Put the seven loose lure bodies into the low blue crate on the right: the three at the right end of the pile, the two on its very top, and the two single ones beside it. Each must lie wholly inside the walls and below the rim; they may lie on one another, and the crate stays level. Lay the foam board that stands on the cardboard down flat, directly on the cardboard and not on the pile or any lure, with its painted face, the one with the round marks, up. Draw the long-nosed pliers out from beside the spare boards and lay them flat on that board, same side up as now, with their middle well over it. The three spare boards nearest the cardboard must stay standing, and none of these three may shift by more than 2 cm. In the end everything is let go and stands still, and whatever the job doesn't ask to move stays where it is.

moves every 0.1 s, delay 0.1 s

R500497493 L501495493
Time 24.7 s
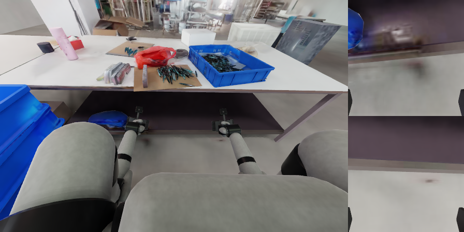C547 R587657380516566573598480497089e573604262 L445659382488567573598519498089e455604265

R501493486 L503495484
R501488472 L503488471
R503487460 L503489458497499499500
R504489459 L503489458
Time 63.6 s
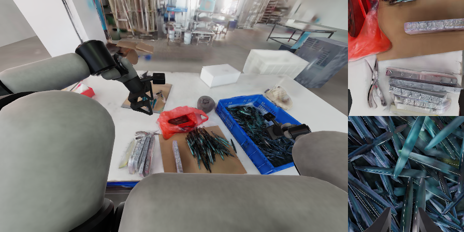C547 R643647360497586551591481538022e603588258 L476585343542591504509500400089e406539270

R459477484495488503500
R449490481494488504500
R441501478494488504500
R439504478494488503500
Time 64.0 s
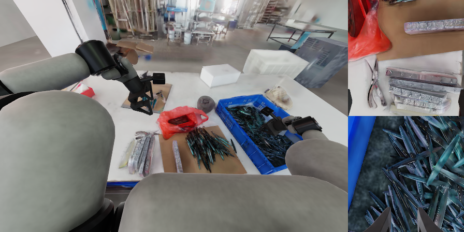C547 R627636356487588545584485553022e607585250 L476585343542591504509500400089e406539270

R442506473495488503500
R444509469495488503500
R448515461494488503500
R449517458494488504500
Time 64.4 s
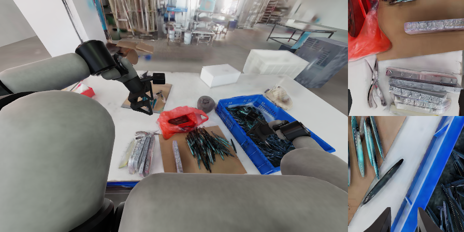C547 R605638347478590538574489566022e607587242 L476585343542591504509500400089e406539270

R455522461494488504500
R457528465494488503500
R470533479495489503500
R483534492496490502500
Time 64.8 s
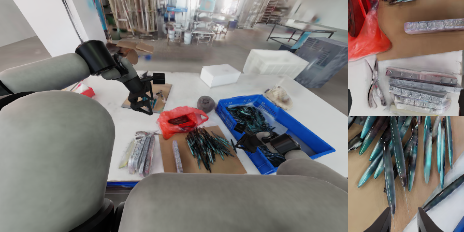C547 R587648333469591528563498578022e605588234 L476585343542591504509500400089e406539270

R499527500498495500500e506493512
R503512506500497498500e506492511
R501502505
hold
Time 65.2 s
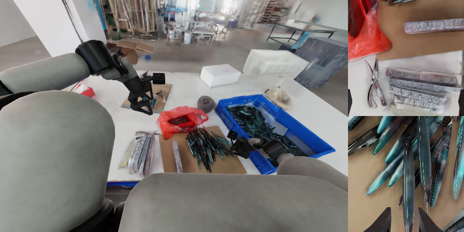C547 R584658332466591522557501582022e606587236 L476585343542591504509500400089e406539270

R502500500
R503499500
R502499500
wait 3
R500503501
R499506502
R496513503
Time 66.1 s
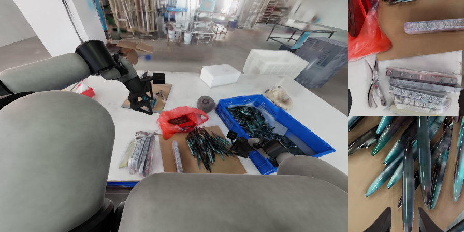C547 R584659332466592522557501582022e606587237 L476585343542591504509500400089e406539270

R494516505
R496515504
R498510505
R499505504
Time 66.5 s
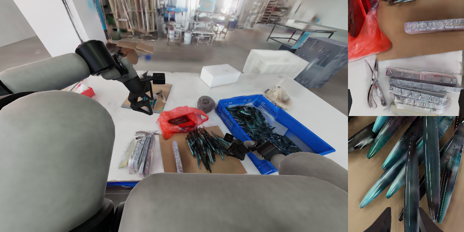C547 R583665333466592521557501582022e605589239 L476585343542591504509500400089e406539270

R498504501
hold
hold
hold
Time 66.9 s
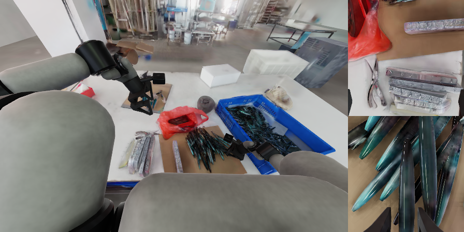C547 R583667333466592522557501582022e605590240 L476585343542591504509500400089e406539270

hold
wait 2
R499499500500500501486
R499498500500500501486
R499498499500500501492
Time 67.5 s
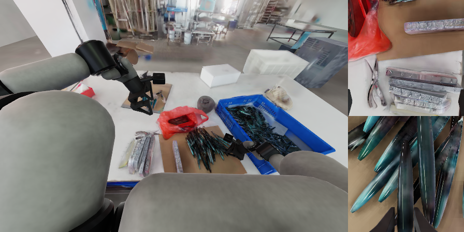C547 R583667334466591522557501582013e605590240 L476585343542591504509500400089e406539270

R499498499
R499498500
R500497501
R500497500500500500505
R499498500
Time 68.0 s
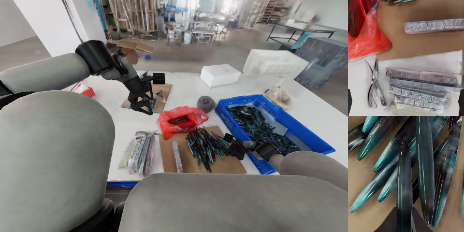C547 R583667334466591523557500582011e605590240 L476585343542591504509500400089e406539270

hold
R498499500
hold
R499490500500502500500
R499482499501505499500
R506463505503509497500
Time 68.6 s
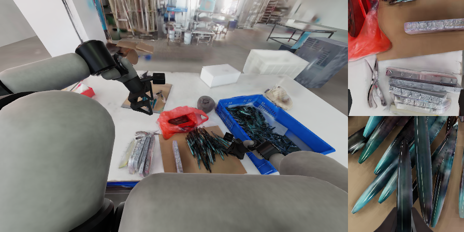C547 R583664335467591524558500581011e605590239 L476585343542591504509500400089e406539270

R512455506503513495500
R519449511504514494500
R521450513504514495500
R532461515503515495500
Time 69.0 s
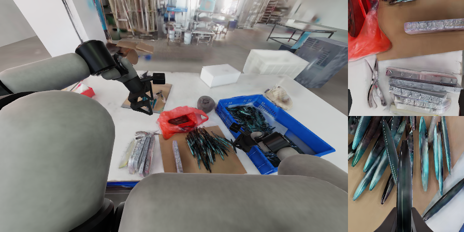C547 R588646338478592533572493569011e605589237 L476585343542591504509500400089e406539270

R538471515503515496500
R550482518504515495500
R559493518503516495500
R563499517503516495500
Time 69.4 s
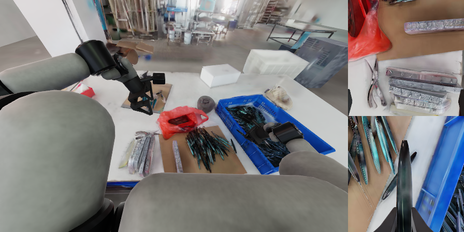C547 R604637343490591539583486554011e606588241 L476585343542591504509500400089e406539270

R565496519505516494500
R559500518505515494500
R555504517505515494500e498499519
R542516514503510496500e497499518
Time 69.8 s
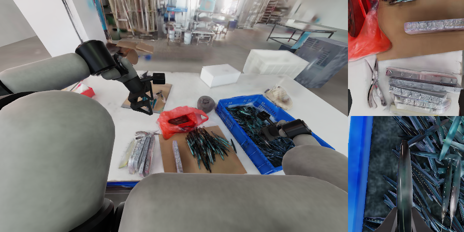C547 R628638349506590544591477534011e605589246 L476585343542591504509500400089e406539270

R534525512501505498500
R524537509
R520543507
R513540506
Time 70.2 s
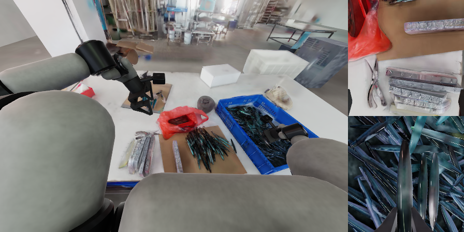C547 R640651353510589545593475528011e603590253 L476585343542591504509500400089e406539270

R510535505
R508520506
R507511505
R504502504
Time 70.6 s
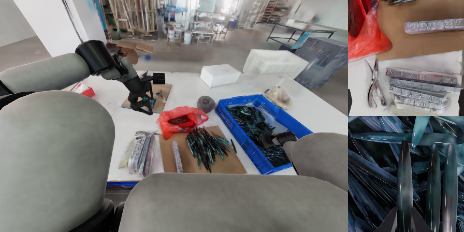C547 R643664354510589544593476527011e600592258 L476585343542591504509500400089e406539270

R504499502
R503499500
R503499500
R504498500
R503499500
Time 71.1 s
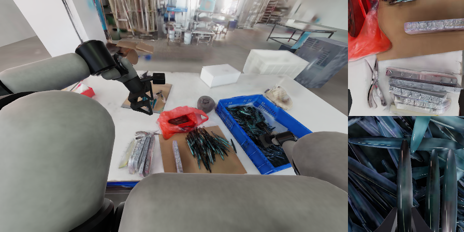C547 R643665355510589545593475527011e600592259 L476585343542591504509500400089e406539270

R502499500
hold
hold
hold
R500499500500500500518
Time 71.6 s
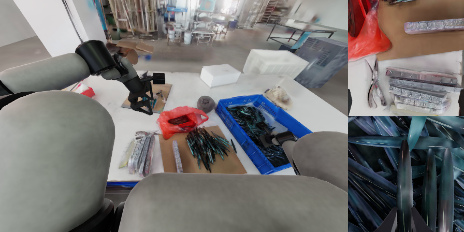C547 R643665355511589545593474527011e600592259 L476585343542591504509500400089e406539270

R500499500500500500518
R500499500500500500514
hold
hold
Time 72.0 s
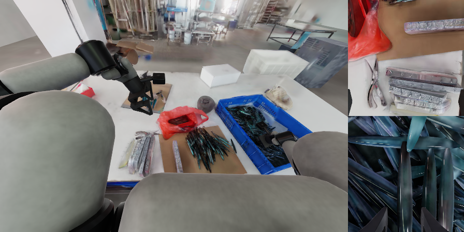C547 R643665355511589545593474527028e600592259 L476585343542591504509500400089e406539270

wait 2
R498488499500498501500
R495477498499496501500
R490454496498490503500
R486442491496487504500
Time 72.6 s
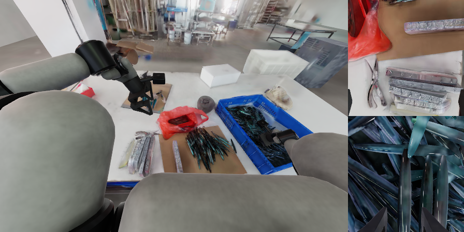C547 R642658355509589546592475531029e602590257 L476585343542591504509500400089e406539270

R477446488496485504500
R466461485495485504500
R448484480494485506500
R438497477493485506500
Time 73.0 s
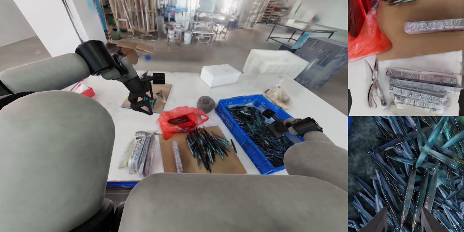C547 R633637353497590544585479549029e610583249 L476585343542591504509500400089e406539270

R432506478494485506500
R431509480494485505500
R431511484494485506500
R429514486494484506500
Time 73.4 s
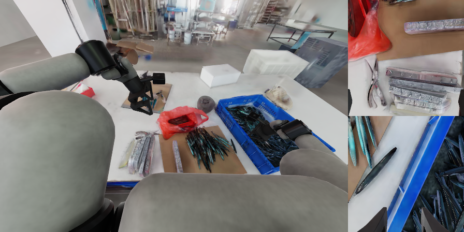C547 R607638347484592536574487566029e610583244 L476585343542591504509500400089e406539270

R435519489495485505500
R440520493496485504500
R465523501498488503500
R483527506499489503500
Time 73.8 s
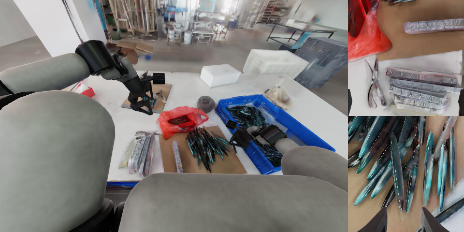C547 R581649341469592523558499581029e610583246 L476585343542591504509500400089e406539270

R500524506499494501500
R497515503499496501500
R496504503
hold
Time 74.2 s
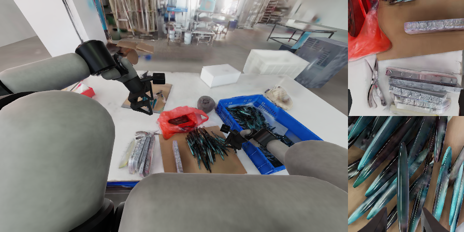C547 R579658343466592520551500586029e608584250 L476585343542591504509500400089e406539270

hold
R500499498
R500499498
R499499498
R499499498
hold
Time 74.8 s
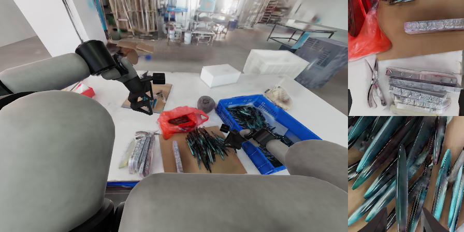C547 R579658343466592520551500586029e608585250 L476585343542591504509500400089e406539270

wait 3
R498502501
R497506502
R493514501500499500500
R492518504500498500500
R494516504
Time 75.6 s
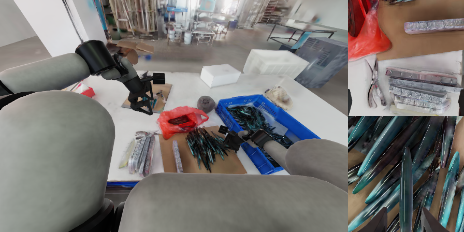C547 R577662343465592518550502587029e606586251 L476585343542591504509500400089e406539270

R498511504
R500506504
R501504504
R500502503
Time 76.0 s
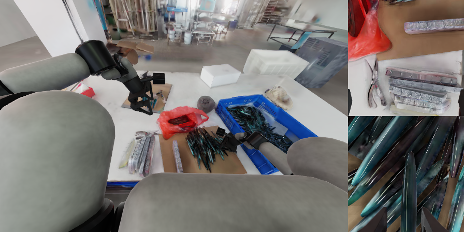C547 R575666343465592517549503587029e604588253 L476585343542591504509500400089e406539270

R501500503
R501499503
R501499502
hold
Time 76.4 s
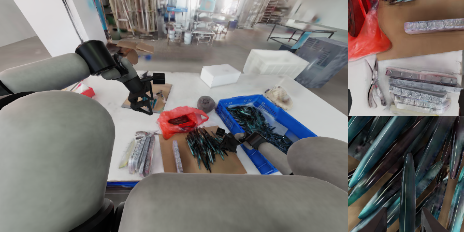C547 R576667343465592518549502587029e604588253 L476585343542591504509500400089e406539270

hold
R500499500501500500479
R500499500501500500479
R500499500500500500489
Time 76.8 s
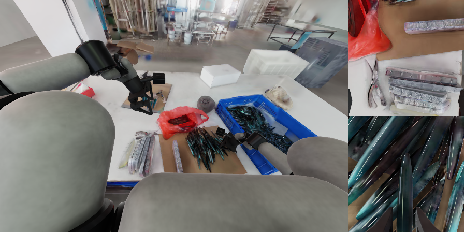C547 R576667344465592519549501587015e604588253 L476585343542591504509500400089e406539270

hold
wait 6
R500490500501503499500
R501480500502506498500
R510460503504512496500
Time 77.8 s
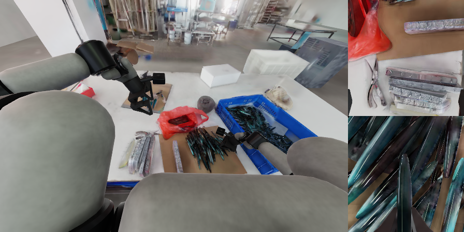C547 R576664345467592520552500586011e605588252 L476585343542591504509500400089e406539270

R521450500503517496500
R531447500504518495500
R534451499504517495500
R542467499503518495500
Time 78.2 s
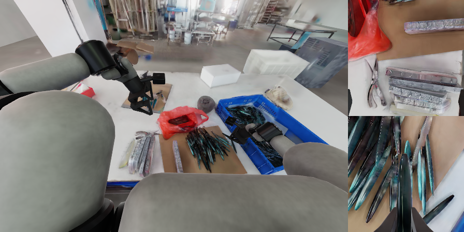C547 R586644347479592533570490571011e608585248 L476585343542591504509500400089e406539270

R548479503503518495500
R558492507503518495500
R564500510504519496500
R566503512504520496505
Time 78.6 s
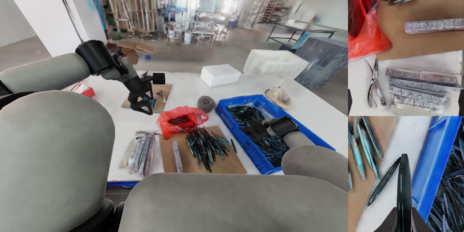C547 R607636348496592540584481551011e608585246 L476585343542591504509500400089e406539270

R563502513505519495500e496503513
R553507515505514495500
R541519513504510497500
R526538509501505500500
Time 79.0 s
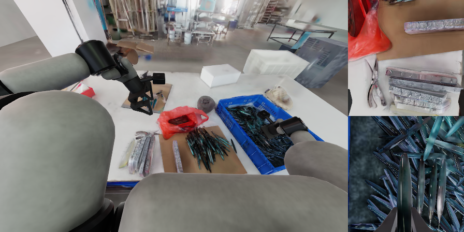C547 R632640352512589544592473529011e606588250 L476585343542591504509500400089e406539270

R519548508
R512546506
R509536507
R506521508
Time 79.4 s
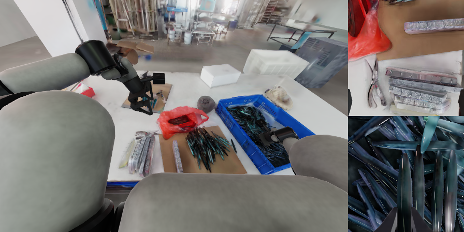C547 R639660353513590542593474527011e602591256 L476585343542591504509500400089e406539270

R504512506
R502503504
R501499503
R501498502
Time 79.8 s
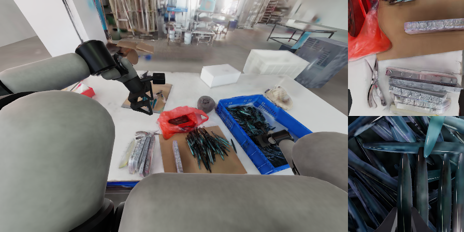C547 R640665355513589543593474527011e600592259 L476585343542591504509500400089e406539270

R501498502
hold
hold
hold
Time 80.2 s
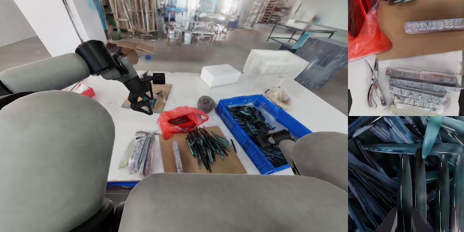C547 R640664355513589543593474527011e600592259 L476585343542591504509500400089e406539270

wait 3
R500499500500500500518
R500499500500500500518
R500499500500500500513
hold
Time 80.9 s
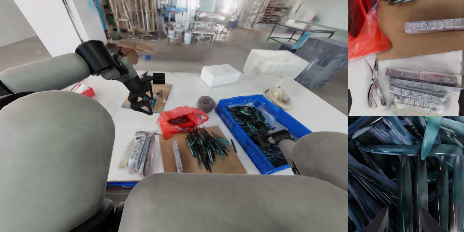C547 R640664355513589544593473526027e600592259 L476585343542591504509500400089e406539270

hold
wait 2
R497488499501501500500
R495477498501502501500
R489453497502504503500
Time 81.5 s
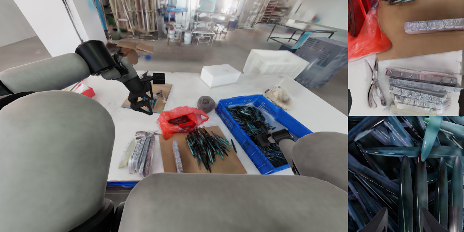C547 R639662356513589544593473526028e600592258 L476585343542591504509500400089e406539270

R486440491502506505500
R472446489502505505500
R461462486501504506500
R443487482500504508500
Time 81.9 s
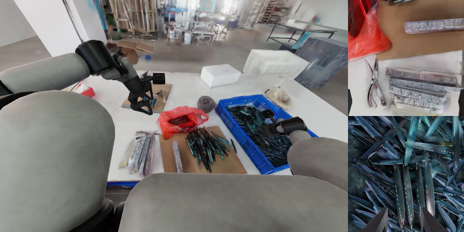C547 R634639354515587547595474516028e602592252 L476585343542591504509500400089e406539270

R434499481501506507500
R430508487502506507500
R431511492502505507500
R454525494502506506500
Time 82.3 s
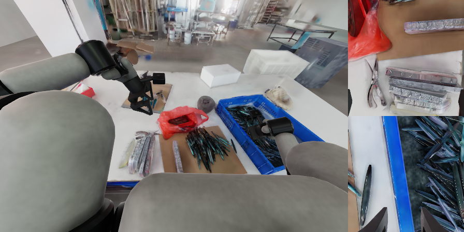C547 R608638349511587548598482509028e592600248 L476585343542591504509500400089e406539270

R472538495502507506500
R493550491501507505500
R501552489500505505500
R505537490500504503500e491503490
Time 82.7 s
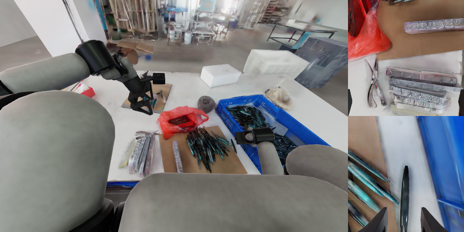C547 R598653348509586550599489501028e579609246 L476585343542591504509500400089e406539270

R505522493500503501500
R500507497
R500502498
hold
